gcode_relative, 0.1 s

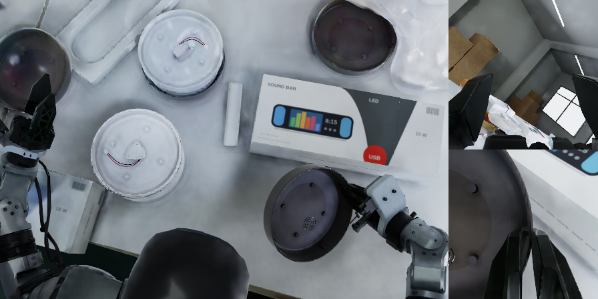R 279 -190 109, 40 72 -57, 81 -56 -14, 7. L 260 318 275, 83 -21 51, -53 -56 64, 69. Camera 105 -11 978, 20 6 -98, 30 -96 0

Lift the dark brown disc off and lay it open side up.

T1 G91 G1 X-3.1 Y-5.5 Z-5.9 A-3.5 B2.0 C0.5 S0.0
T2 G91 G1 X-2.5 Y10.7 Z2.3 A0.2 B-0.7 C1.7 S70.4
